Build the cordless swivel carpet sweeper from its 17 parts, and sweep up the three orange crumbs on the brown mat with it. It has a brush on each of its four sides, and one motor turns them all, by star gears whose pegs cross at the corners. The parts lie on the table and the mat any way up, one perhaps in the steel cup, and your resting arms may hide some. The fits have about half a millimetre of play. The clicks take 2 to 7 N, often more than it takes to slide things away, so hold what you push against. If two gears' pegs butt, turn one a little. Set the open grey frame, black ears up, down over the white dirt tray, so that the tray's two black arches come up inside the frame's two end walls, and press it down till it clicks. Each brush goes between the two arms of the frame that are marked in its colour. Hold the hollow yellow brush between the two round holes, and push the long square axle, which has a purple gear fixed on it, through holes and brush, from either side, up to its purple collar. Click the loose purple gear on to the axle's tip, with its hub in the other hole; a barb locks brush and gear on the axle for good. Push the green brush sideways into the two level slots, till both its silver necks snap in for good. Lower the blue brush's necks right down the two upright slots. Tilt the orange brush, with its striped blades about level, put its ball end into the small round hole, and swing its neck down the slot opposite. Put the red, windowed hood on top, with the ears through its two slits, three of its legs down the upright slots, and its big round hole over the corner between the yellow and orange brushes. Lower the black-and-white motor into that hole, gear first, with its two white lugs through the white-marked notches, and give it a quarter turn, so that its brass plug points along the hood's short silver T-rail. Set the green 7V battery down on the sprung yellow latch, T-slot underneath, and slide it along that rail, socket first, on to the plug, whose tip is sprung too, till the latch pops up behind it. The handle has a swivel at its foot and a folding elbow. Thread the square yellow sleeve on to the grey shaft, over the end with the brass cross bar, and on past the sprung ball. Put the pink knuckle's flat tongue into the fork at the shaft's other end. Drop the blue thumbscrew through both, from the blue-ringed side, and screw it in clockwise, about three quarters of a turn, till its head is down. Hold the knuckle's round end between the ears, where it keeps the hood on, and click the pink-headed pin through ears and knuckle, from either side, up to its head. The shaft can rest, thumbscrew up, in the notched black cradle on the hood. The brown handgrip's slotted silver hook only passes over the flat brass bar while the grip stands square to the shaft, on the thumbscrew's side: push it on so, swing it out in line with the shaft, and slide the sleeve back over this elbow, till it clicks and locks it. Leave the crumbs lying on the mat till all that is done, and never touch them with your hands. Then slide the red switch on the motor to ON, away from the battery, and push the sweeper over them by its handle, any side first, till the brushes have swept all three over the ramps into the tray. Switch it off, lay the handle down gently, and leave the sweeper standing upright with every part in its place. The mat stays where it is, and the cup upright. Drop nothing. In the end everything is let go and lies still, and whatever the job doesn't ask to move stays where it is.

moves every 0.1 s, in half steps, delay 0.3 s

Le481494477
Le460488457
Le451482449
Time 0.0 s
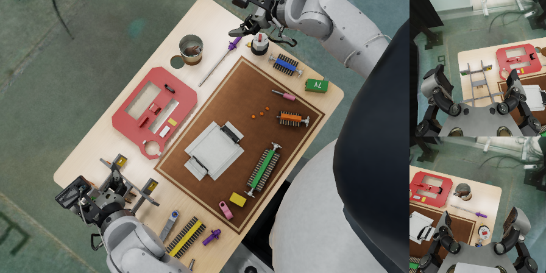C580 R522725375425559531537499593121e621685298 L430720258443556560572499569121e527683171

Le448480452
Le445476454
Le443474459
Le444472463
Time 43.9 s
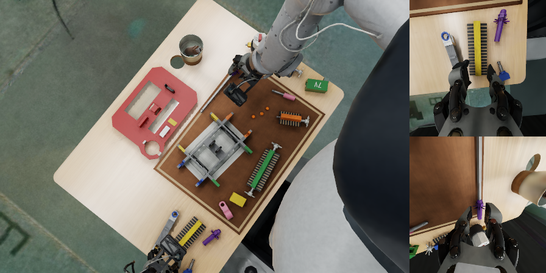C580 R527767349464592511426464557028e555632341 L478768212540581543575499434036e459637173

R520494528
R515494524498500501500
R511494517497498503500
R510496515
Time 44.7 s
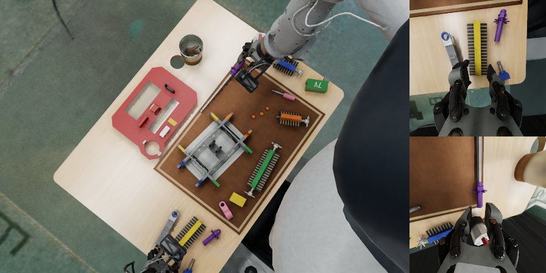C580 R533766357462592506426465558028e561631346 L478768212540581543575499434036e459637173

R502498506
R498496504
hold
hold
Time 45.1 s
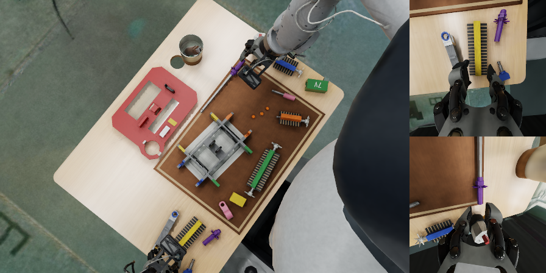C580 R534765358461592505426466558028e563631347 L478768212540581543575499434036e459637173

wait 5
R494514502 L506512508
R488526502503500500500 L510520512
R487528497 L514522514
R492520493 L509516511
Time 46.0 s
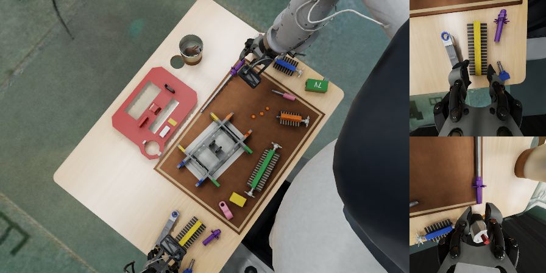C580 R534765359461592504426466558028e563630347 L478768212540581543575499434036e459637173

R492516496 L508514509
R492516496 L506514508
R492516496 L508514507
R493516495 L506512508
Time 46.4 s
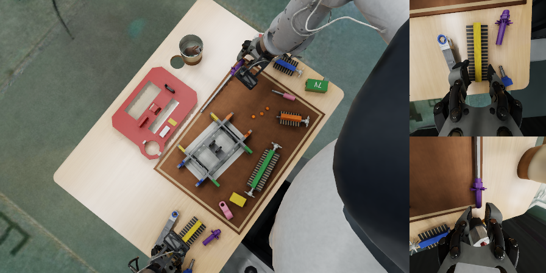C580 R533769359461592506426465558028e562634345 L480771214540581543575498434036e460641176

R492516496 L506512508
R492516496 L506512508
R495510497498500501471 L504508505500500500464
R499504496498500501471 L503502503500500500464
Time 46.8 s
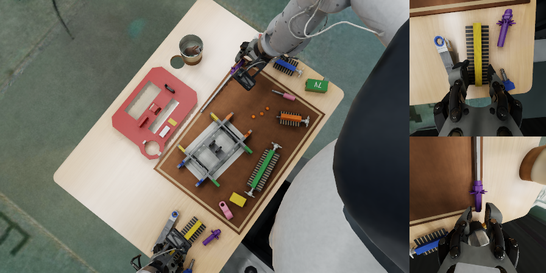C580 R531772360461592506426465558028e562638344 L481774215540581543575498434036e460643178

R500502497500500500484 L501500502500500500477
R500502497500500500487 L500502500500500500482
R500502497500500500487 L500502500500500500482
R500502497500500500487 L500502500500500500482
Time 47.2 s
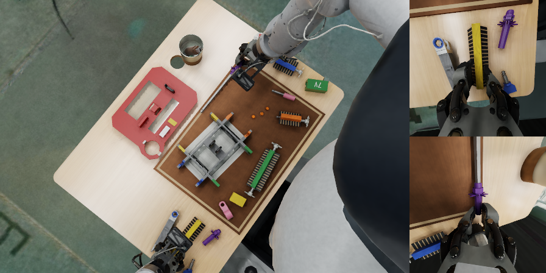C580 R531773359461592505426465558014e562639344 L482775216540581543575499434019e461645178

hold
hold
hold
hold
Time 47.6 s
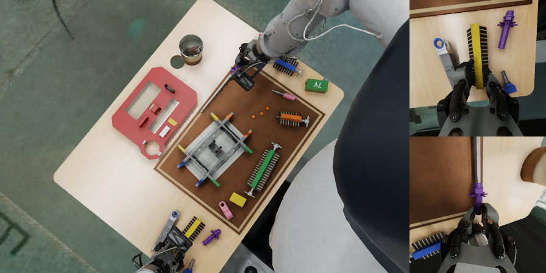C580 R531773360461592506426465558014e562638344 L482775216540581543575499434018e461643178

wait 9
R499476498 L502472499
R499450498 L500440500
R509434505503502507490 L497412513
R526434507507504515490 L497402525
R553464498508506516490 L502430550
R559488496508508519490 L504464569502502499490
R558502492507508515490 L508480563
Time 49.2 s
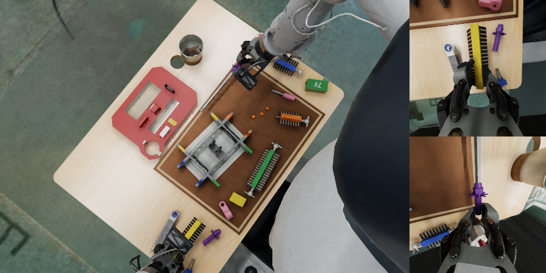C580 R532765358458590507428462557014e563632346 L482763217540581542575498434017e458634175

R553506493504506512490 L506484567
R546506493504506512490 L508488571500502497490
R547508495506506513490 L510486579
R533506494503504507490 L503492554
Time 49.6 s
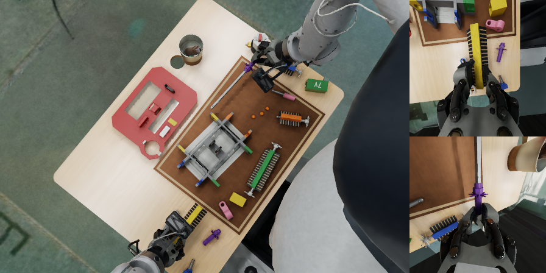C580 R542762357447583514436449558014e570632350 L483755228541581542574497433017e455628177

R520520496501502504490 L503492552502502499490
R507528499502502506490 L506492562
R513538497504502505490 L509488578503502497490
R509526498e526530497 L506492552
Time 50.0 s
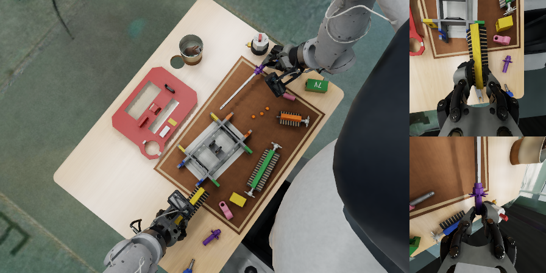C580 R549763355441579518441443558014e575638350 L485754240542580542574496433017e455628184

R503518497e523518500 L503492552500502497490
R497516503 L506492562
R494520499 L509488581
R496512498 L506492552
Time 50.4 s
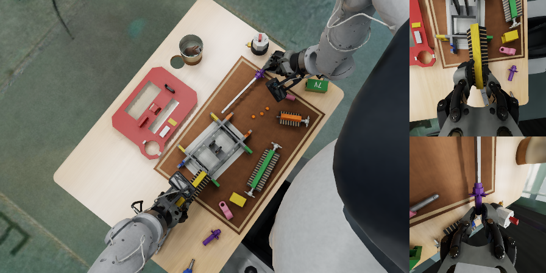C580 R551769354440577520443441557014e578644349 L486752252544579542573495432017e455629191

R497504500 L506492552502502499490
L506492562
R497498503 L509488578502502496490
R497498503e515498506 L508492551
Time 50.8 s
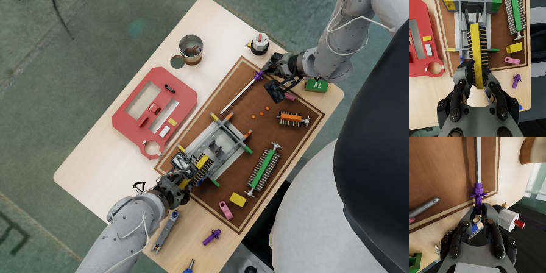C580 R550772354440577520443441557014e580647348 L487750263545579541573494432017e456630199

R497498503e518498506 L506494552
R501498507 L511492561499502498490
R501498504 L512488578
R498498504 L506492552
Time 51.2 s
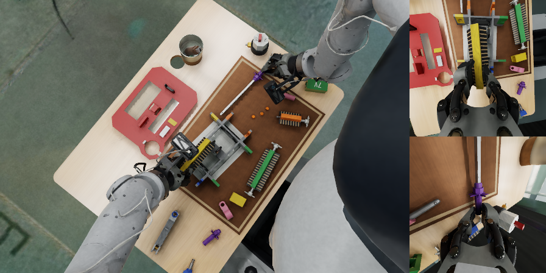C580 R550772353439577520443441557014e580647348 L488749275547578541572493431017e458632206

R498498504 L508498551502502499490
R498498504 L508504561
R500498503 L509500562503502497490
R500498503e517498505 L508522535
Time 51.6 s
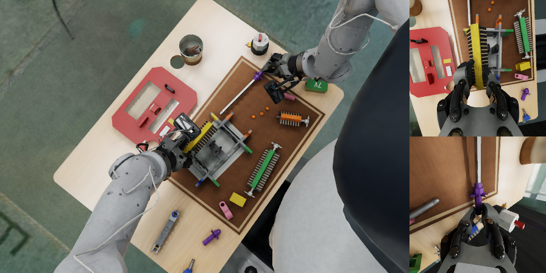C580 R550772354440577520443441557014e582647349 L490747287548578540571492430017e461633214

R498498504e519498505 L504542517
R502498506 L506544508
R503498503 L504536505
L502528506
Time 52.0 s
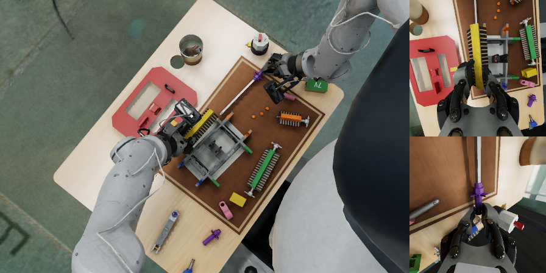C580 R550772354439577520443441557014e583647349 L491750296549577541571492430017e466638221

L503522503
L503518500
Re515500503 L503518497
Re518500503 L504516499
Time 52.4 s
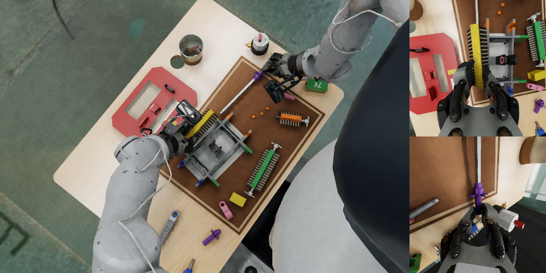C580 R550772354439577520443441557014e584647349 L491757298549577541571492430017e470644223

L504516499
L503516500
L502510499
L503504500
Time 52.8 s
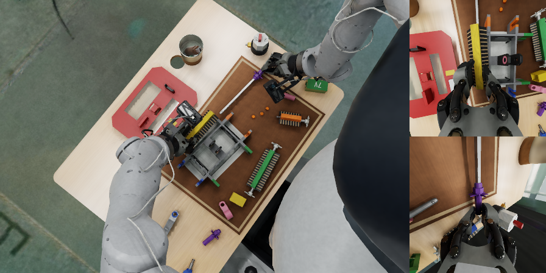C580 R550772354439577520443440557014e586647350 L491760298549577541571492430017e473647224

hold
hold
hold
hold
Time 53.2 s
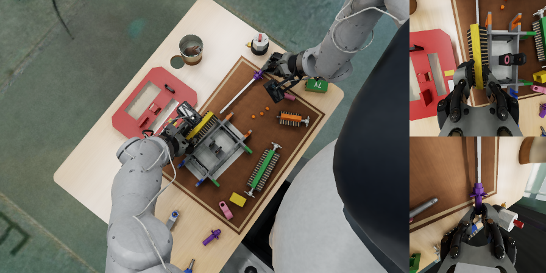C580 R550772354439577520443440557014e586647350 L491761298549577541571492430017e474649225

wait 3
L500508497503504500490
L501516494505510503490
L498518491505508503490
L498512494504504502490
L495510494498502504490
L496508495495502504490
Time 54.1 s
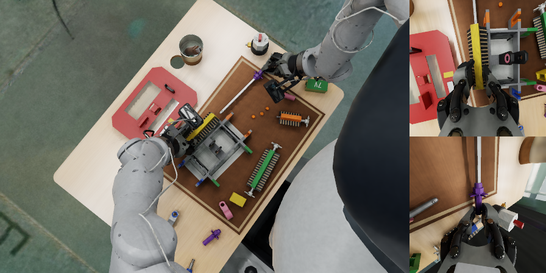C580 R550772354439577520443441557014e586647350 L492763297550576540567494426017e476651225

L497510500494500505490
L496516501493498508490
L500518500
L501518502
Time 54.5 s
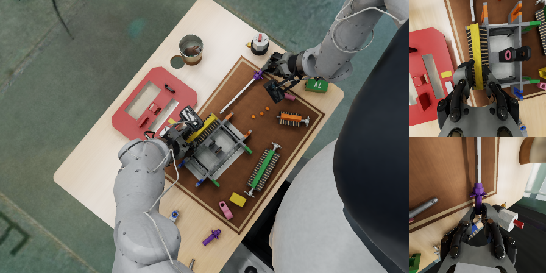C580 R550772354439577520443441557014e586647350 L491765296549578539566495425017e477652226

L501516502
L501516502
L500514500
L502516499
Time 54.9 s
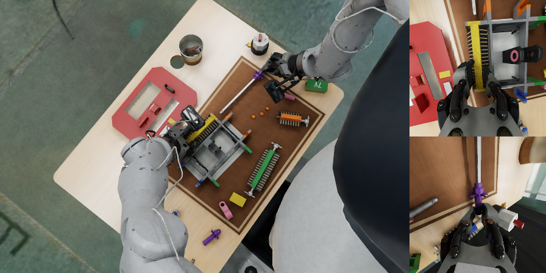C580 R550772354439577520443441557014e586647350 L491768296547580537567495426017e480654227

L502510499
L502506499
hold
hold
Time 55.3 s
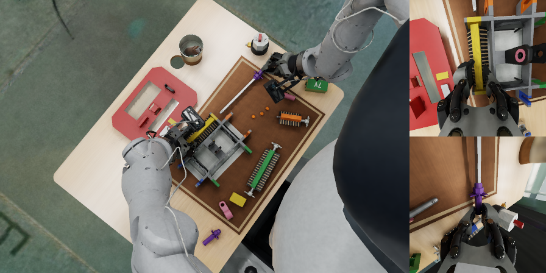C580 R550772354439577520443441557014e586647350 L491771296547580537567495426017e484657228

hold
hold
R493500495 L498498501503500503490
R488500492 L497496503505500506490
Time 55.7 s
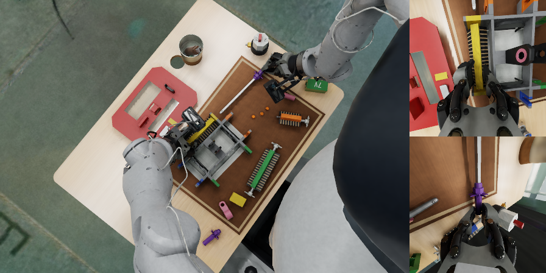C580 R550772354439577520443441557014e586647350 L491772296547580537567495426017e485658228

R480500488499500498490 L496496501
R478498489 L497496503
R477496490 L497498503
R482498491 L495498504
R484498490e506502501 L495498504
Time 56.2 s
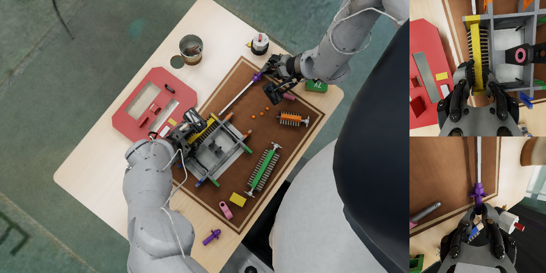C580 R549772352440578520443442558014e585647350 L491771296545581538567498425017e482656227

R485498491e508502501 L497498503
R490498490
R490500490
R489498493
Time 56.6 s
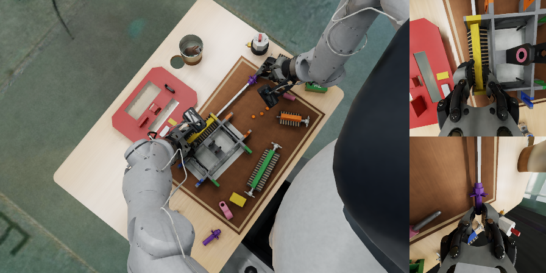C580 R545772350440578520443441557014e584647349 L491771296545581539567499426017e482656227

R488498494
R489498493
R488498494e510502500
R493498498e513502503
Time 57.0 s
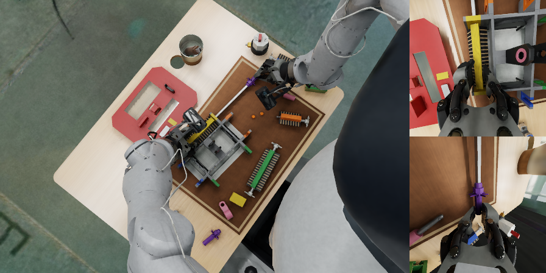C580 R544772348441578520443442558014e584647349 L491771296545581538567498426017e482656227

hold
hold
hold
hold
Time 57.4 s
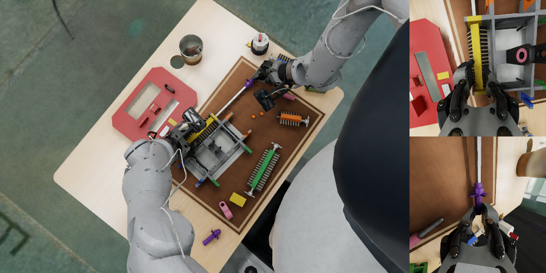C580 R543772347440578520443442558014e585647349 L491771297545581539567499426017e482656227

R482498484
R465498467
R452498454
R449498454
R451498455
R452498454
